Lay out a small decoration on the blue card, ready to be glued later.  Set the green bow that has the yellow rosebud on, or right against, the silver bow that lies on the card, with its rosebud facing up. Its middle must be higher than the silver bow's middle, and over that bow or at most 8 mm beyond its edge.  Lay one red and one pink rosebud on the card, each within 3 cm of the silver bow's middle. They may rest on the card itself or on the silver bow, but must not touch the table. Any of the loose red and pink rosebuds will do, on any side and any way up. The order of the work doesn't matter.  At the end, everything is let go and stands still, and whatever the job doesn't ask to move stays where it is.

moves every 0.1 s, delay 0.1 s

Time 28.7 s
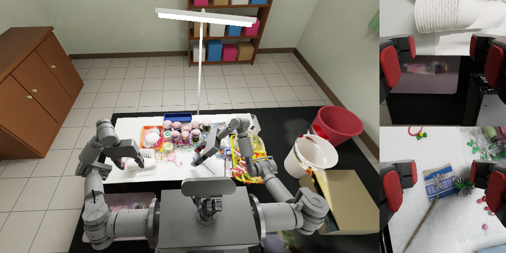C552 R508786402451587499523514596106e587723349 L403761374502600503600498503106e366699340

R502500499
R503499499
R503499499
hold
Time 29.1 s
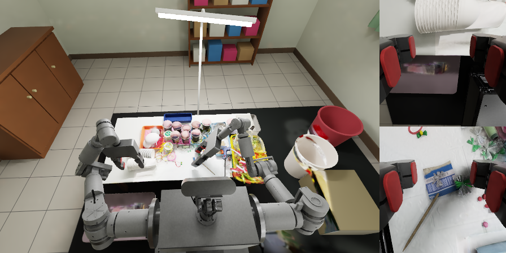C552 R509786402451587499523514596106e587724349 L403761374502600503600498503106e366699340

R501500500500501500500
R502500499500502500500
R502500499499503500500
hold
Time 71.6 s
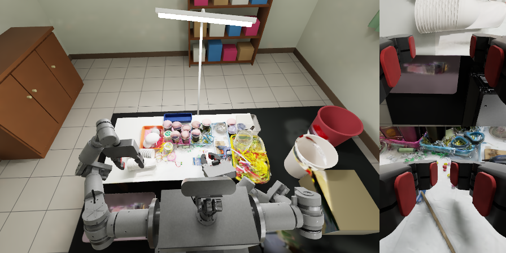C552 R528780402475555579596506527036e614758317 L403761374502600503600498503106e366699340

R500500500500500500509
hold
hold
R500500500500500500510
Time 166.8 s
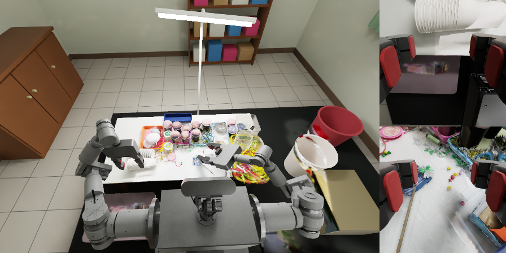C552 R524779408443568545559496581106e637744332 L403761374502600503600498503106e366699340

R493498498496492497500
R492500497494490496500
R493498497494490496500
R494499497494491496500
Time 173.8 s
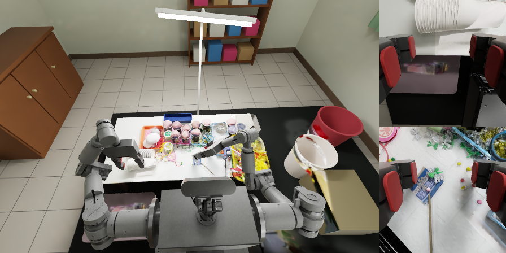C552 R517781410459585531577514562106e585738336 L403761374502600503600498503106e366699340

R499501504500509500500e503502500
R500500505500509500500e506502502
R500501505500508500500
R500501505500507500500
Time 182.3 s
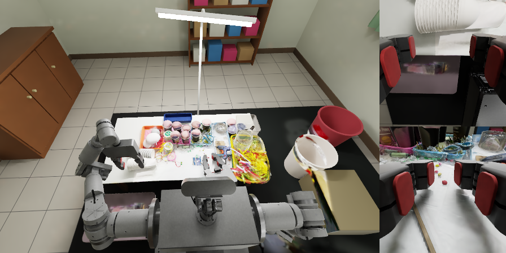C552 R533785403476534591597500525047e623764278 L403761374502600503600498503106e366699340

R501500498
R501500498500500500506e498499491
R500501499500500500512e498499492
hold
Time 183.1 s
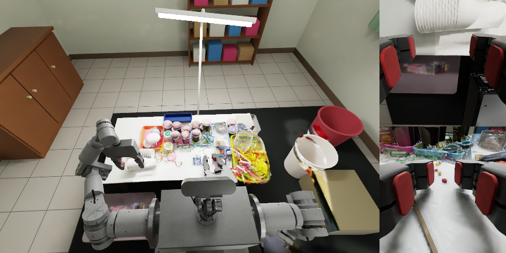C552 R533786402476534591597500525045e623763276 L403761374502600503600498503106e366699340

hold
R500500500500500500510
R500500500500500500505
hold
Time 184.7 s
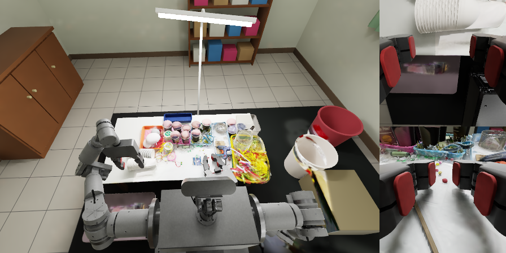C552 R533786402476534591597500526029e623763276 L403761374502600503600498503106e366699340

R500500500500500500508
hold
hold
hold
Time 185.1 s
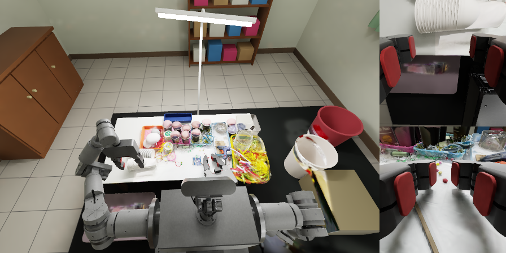C552 R533786402476534591597500526030e623763276 L403761374502600503600498503106e366699340

R500500500500500500512
hold
hold
R500500500500500500507
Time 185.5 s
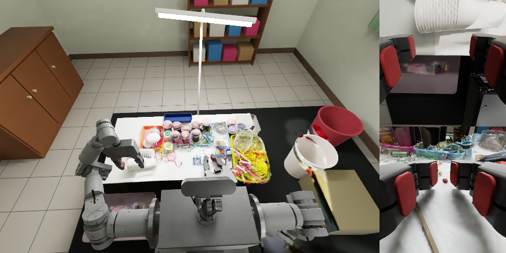C552 R533786402476534591597500526034e623763276 L403761374502600503600498503106e366699340

R500500500500500500510
hold
hold
R500500500500500500509
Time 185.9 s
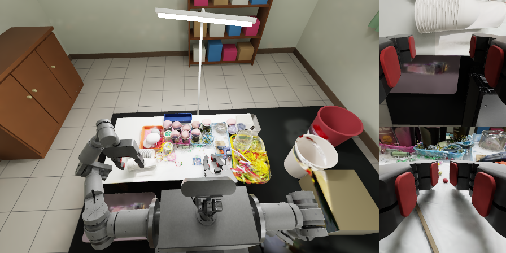C552 R533786402476534591597500526042e623763276 L403761374502600503600498503106e366699340

R500500500500500500506
hold
hold
R500500500500500500509
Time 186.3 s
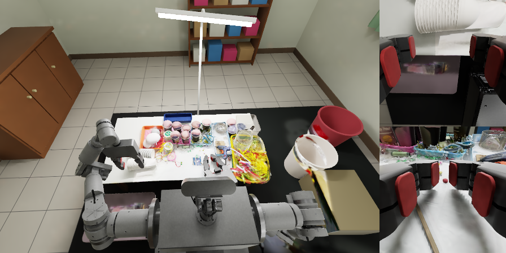C552 R533786402476534591597500526045e623763276 L403761374502600503600498503106e366699340

hold
hold
hold
R500500500500500500512
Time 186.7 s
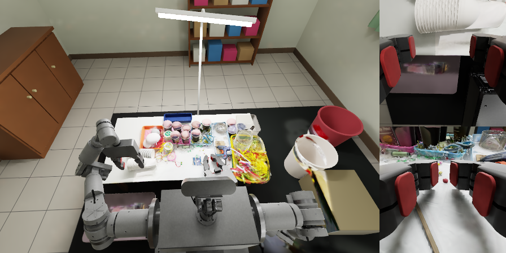C552 R533786402476534591597500526048e623763276 L403761374502600503600498503106e366699340

hold
hold
R501500500500500500507
R500500500500500500509
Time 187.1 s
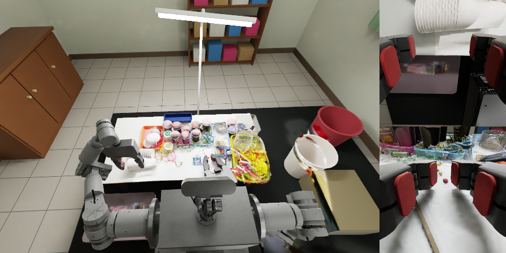C552 R533786402476534591597500526048e623763276 L403761374502600503600498503106e366699340

hold
hold
R500500500500500500509
R500500500500500500507
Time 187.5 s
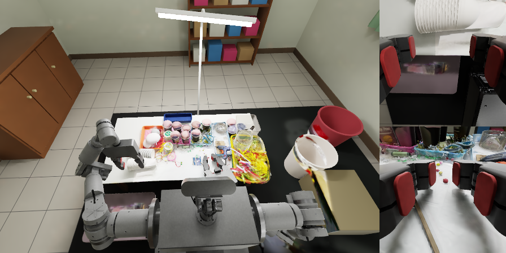C552 R533786402476534591597500526048e623763276 L403761374502600503600498503106e366699340

hold
hold
R500500500500500500509
R500500500500500500506
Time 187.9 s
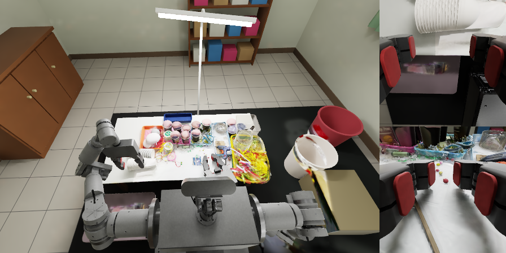C552 R533786402476534591597500526048e623763276 L403761374502600503600498503106e366699340

hold
hold
R500500500500500500512
hold
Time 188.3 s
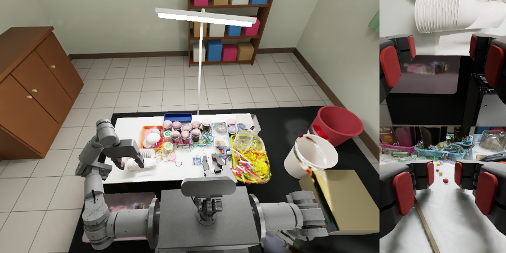C552 R533786402476534591597500526047e623763276 L403761374502600503600498503106e366699340

hold
R500500500500500500508
R500500500500500500509
hold
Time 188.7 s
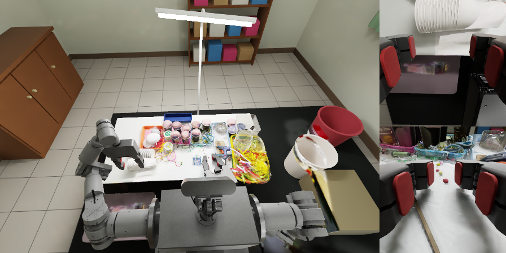C552 R533786402475534591597500526045e623763276 L403761374502600503600498503106e366699340

hold
R500500500500500500510
R500500500500500500507
hold
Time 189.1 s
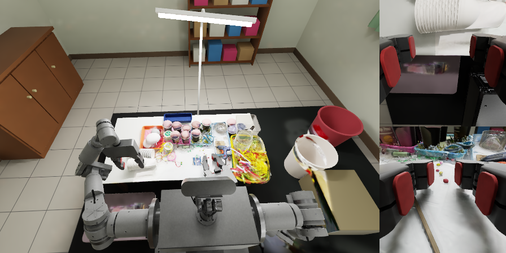C552 R533786402475534591597500526041e623763276 L403761374502600503600498503106e366699340

hold
R500500500500500500508
hold
hold
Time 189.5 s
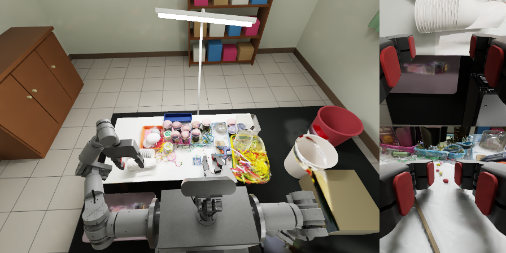C552 R533786402475534591597500526037e623763276 L403761374502600503600498503106e366699340

R500500500500500500505
R500500500500500500512
hold
hold
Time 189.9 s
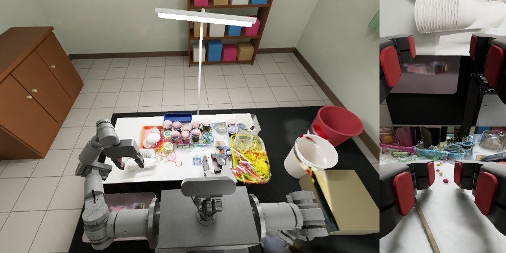C552 R533786402475534591597500526033e623763276 L403761374502600503600498503106e366699340

R500500500500500500508
R500500501500500500509
hold
hold
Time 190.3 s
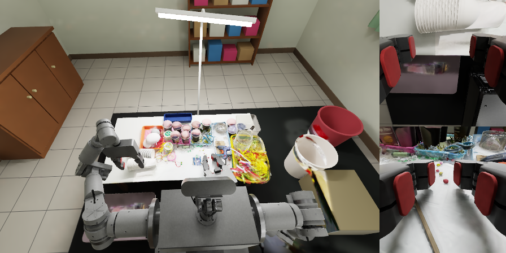C552 R533785402476533591597500526030e623763276 L403761374502600503600498503106e366699340

R501500500500500500510
R500500500500500500508
hold
R500500501
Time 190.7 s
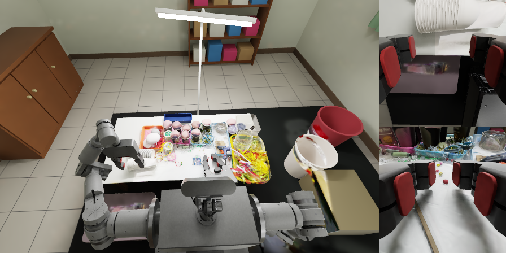C552 R533785402476533591597500526029e623763276 L403761374502600503600498503106e366699340

R501501501501500500509
R501501502502500500505
R501501503
R500501502502500500505
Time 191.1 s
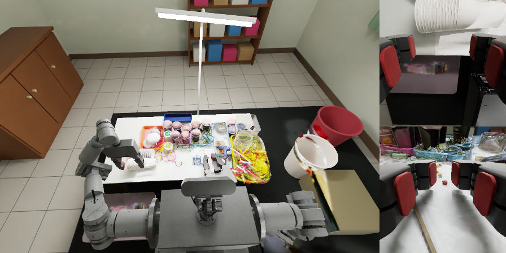C552 R533786403476532592597500526032e623763276 L403761374502600503600498503106e366699340

R500501502502500501512e500499491
R500500502502500501500e499499490
R500501502502500500500
R501501502502500500507
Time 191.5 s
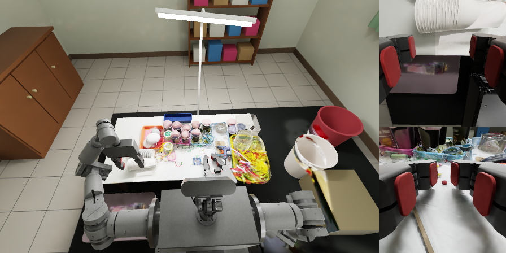C552 R533786404476529593597500525036e624763274 L403761374502600503600498503106e366699340

R501501503502500500509
R500501502
R500501502502500501500
R500500502502500501510e499499493
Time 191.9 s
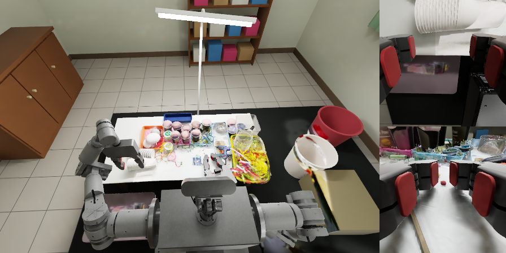C552 R533786405475526593597500525043e624763273 L403761374502600503600498503106e366699340

R500500502501500500507e497499494
R499501501
R499502501
R500502502500500500508
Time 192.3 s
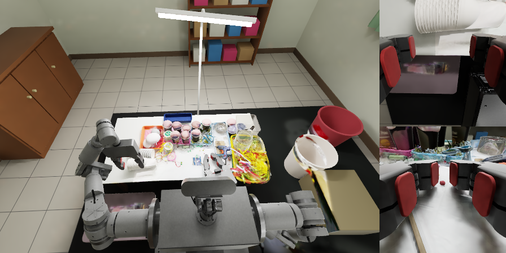C552 R534787405475526593597500525046e624763272 L403761374502600503600498503106e366699340

R500501502
R499502502
R499502502
R500501501500500500512
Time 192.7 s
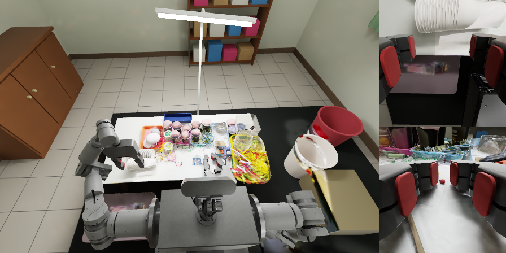C552 R533788406476526593597500525049e623763273 L403761374502600503600498503106e366699340

hold
R500502500
R500503500500500500508
R500502500500500500509
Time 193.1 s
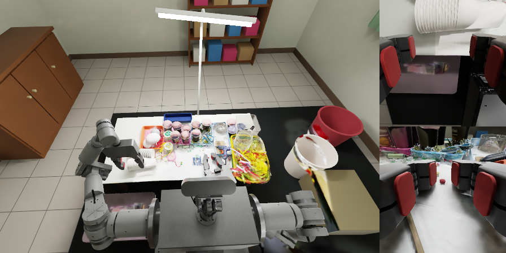C552 R533789406476525594597500525048e623763272 L403761374502600503600498503106e366699340

Re497499495
R500502500e497499495
R499502500500500500511
R499502500
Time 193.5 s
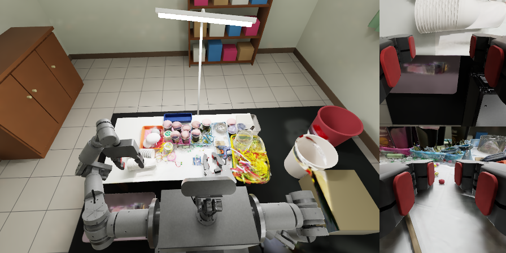C552 R533789406476525594597499525046e623763272 L403761374502600503600498503106e366699340

R500503500
R500503500500500500506
R500503500
R500502500
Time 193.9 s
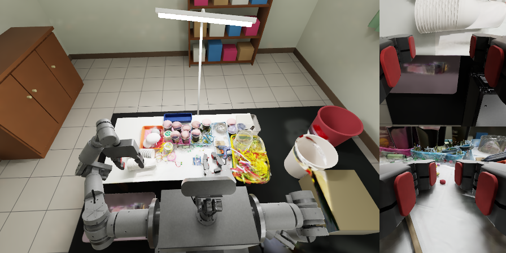C552 R533789407475524594597500526040e622763271 L403761374502600503600498503106e366699340

R500503499
R500503499
R500500500
R500500500
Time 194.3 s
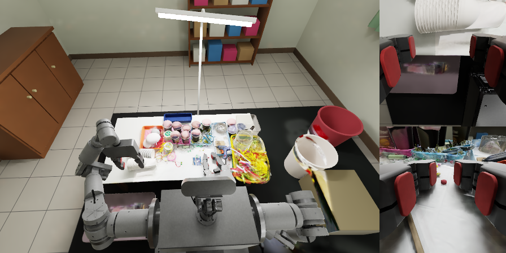C552 R532789407475524594597500526043e622763271 L403761374502600503600498503106e366699340

R500501500
R501499500
R501499499
hold
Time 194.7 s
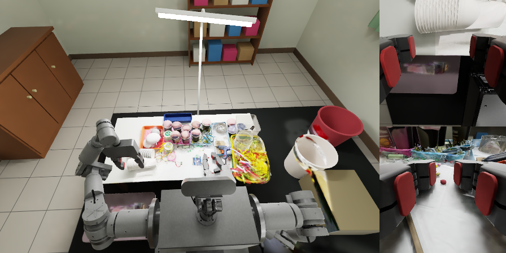C552 R533789406475524594597500526044e622763271 L403761374502600503600498503106e366699340

hold
hold
hold
hold
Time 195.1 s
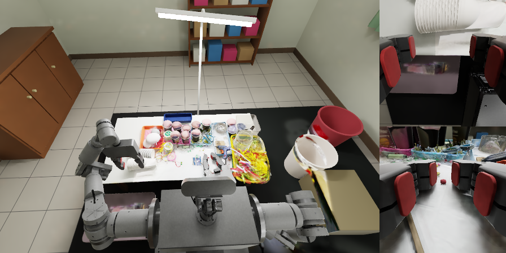C552 R533789406475524594597500526037e623763271 L403761374502600503600498503106e366699340

R500500500500500500508
hold
hold
R499500500500500500507
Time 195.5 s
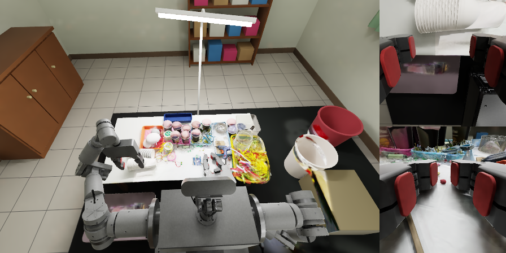C552 R533789406475524594597500526042e623763271 L403761374502600503600498503106e366699340

R500500500500500500506
hold
hold
R500500500500500500510
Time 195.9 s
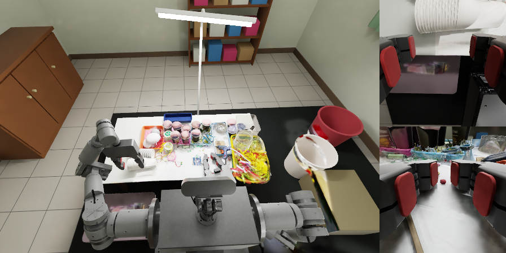C552 R533789406475524594597500526047e623763271 L403761374502600503600498503106e366699340

hold
hold
R499500500500500500506
R499500500500500500508
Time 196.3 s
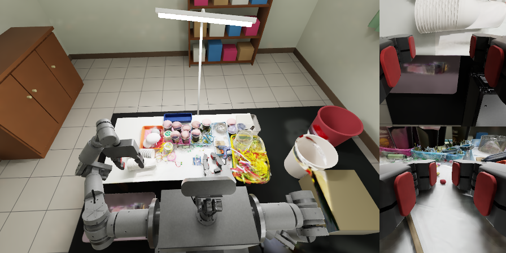C552 R533789406475524594597500525047e623763271 L403761374502600503600498503106e366699340

hold
hold
R500500500500500500506
hold
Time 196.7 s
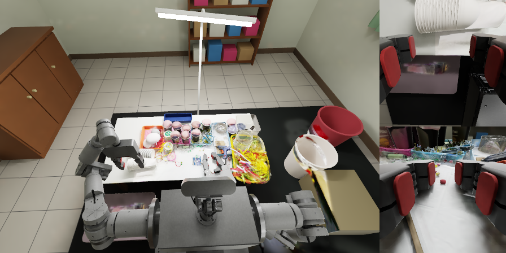C552 R533789406475524594597500526045e622763271 L403761374502600503600498503106e366699340

hold
R500500500500500500506
R500500500500500500508
hold
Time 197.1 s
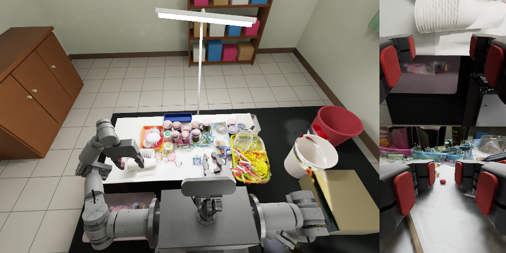C552 R533789406475524594597500525040e622763271 L403761374502600503600498503106e366699340

hold
R500500500500500500509
hold
hold
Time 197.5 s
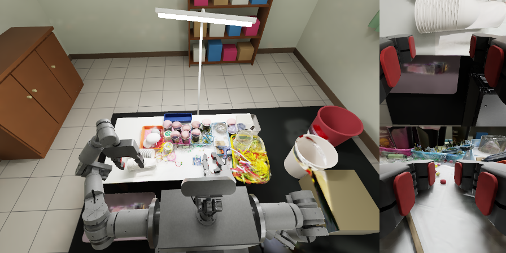C552 R533789406475524594597500525036e622763271 L403761374502600503600498503106e366699340

R500500500500500500506
R500500500500500500508
hold
hold
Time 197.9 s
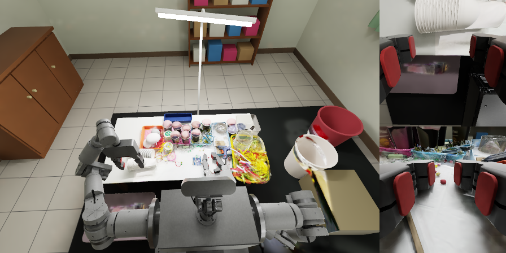C552 R533789406475524594597500525033e622763271 L403761374502600503600498503106e366699340

R500500500500500500508
R500500500500500500506
hold
hold
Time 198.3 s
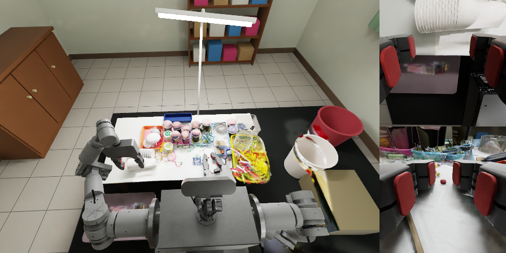C552 R533789406475524594597500525031e622763271 L403761374502600503600498503106e366699340

R500500500500500500509
hold
hold
R500500500500500500505
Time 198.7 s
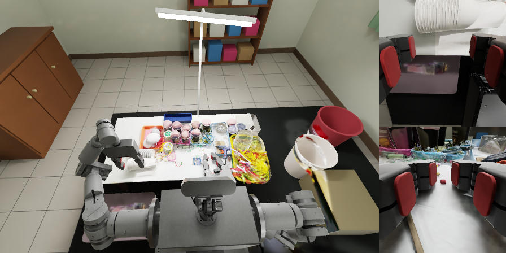C552 R533789406475524594597500525033e622763271 L403761374502600503600498503106e366699340

R500500500500500500511
hold
hold
R500500500500500500508
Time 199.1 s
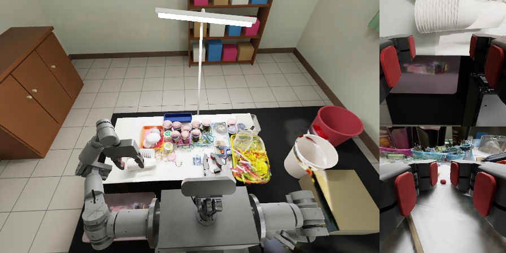C552 R533789406475524594597500525040e622763271 L403761374502600503600498503106e366699340

R500500500500500500508
hold
hold
R500500500500500500509
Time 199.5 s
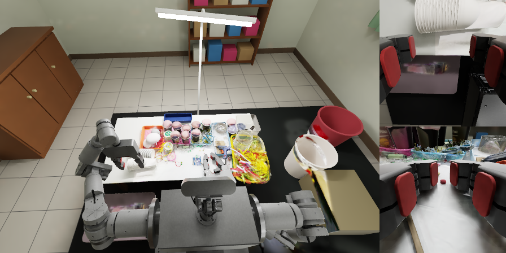C552 R533789406475524594597500525046e622763271 L403761374502600503600498503106e366699340

hold
hold
hold
R500500500500500500511
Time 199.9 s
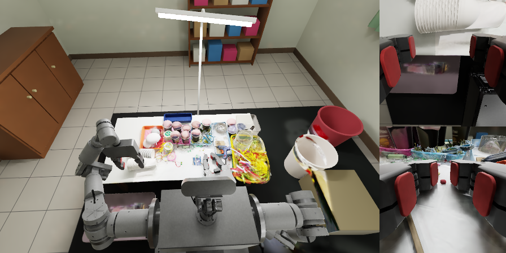C552 R533789406475524594597500525048e622763271 L403761374502600503600498503106e366699340

hold
hold
R500500500500500500505
R500500500500500500508
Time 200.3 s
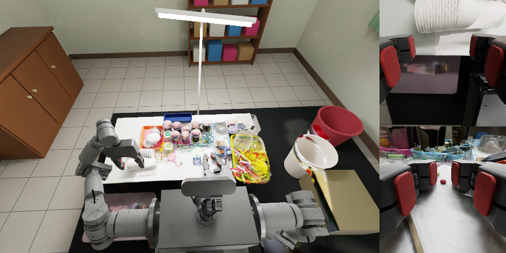C552 R533789406475524594597500525048e622763271 L403761374502600503600498503106e366699340

hold
hold
R500500500500500500508
R500500500500500500508
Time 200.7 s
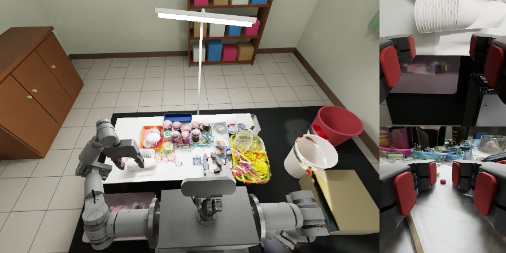C552 R533789406475524594597500525048e622763271 L403761374502600503600498503106e366699340

hold
hold
R500500500500500500509
hold
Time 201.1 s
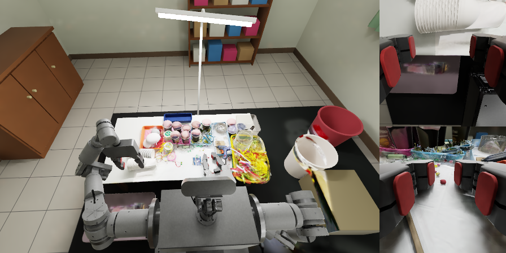C552 R533789406475524594597500525048e622763271 L403761374502600503600498503106e366699340

hold
hold
R500500500500500500510
hold
